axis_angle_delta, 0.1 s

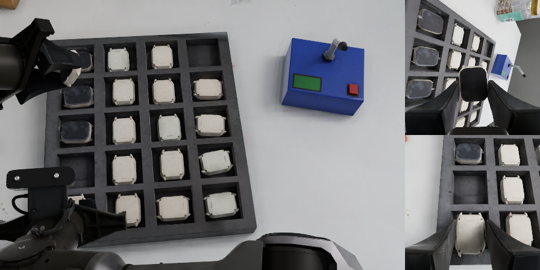R 173 155 65, 55 5 -83, 8 -100 -1, 37. L 347 167 159, 37 -66 -65, 26 -60 76, 38. Camera -10 0 724, 41 -5 -91, -1 -100 5

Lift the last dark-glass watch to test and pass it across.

right position: -0.1 0.3 -1.6; rotation: 0.66 0.37 0.66 1.1; gripper: 2.6
left position: 0.0 0.0 0.0; rotation: -0.55 -0.26 -0.80 0.1; gripper: 2.7
